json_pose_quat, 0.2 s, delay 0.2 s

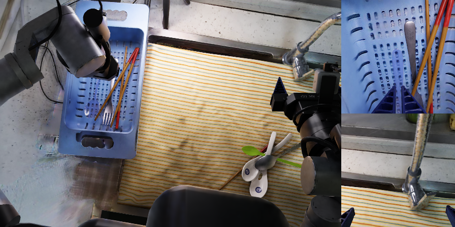R 436 -219 156, 81 13 -57, 16 -99 -1, 103. L 406 252 52, 12 0 -99, -3 -100 0, 8. Camera 133 29 1056, 20 3 -98, 16 -99 0
{"right": {"position": [0.436, -0.219, 0.156], "rotation": [0.041, -0.883, -0.067, -0.462], "gripper": 0.103}, "left": {"position": [0.406, 0.252, 0.052], "rotation": [0.001, 0.998, -0.016, 0.058], "gripper": 0.008}}

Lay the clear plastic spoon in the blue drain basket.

{"left": {"position": [0.405, 0.254, 0.000], "rotation": [0.000, 0.998, -0.012, 0.054], "gripper": 0.000}}
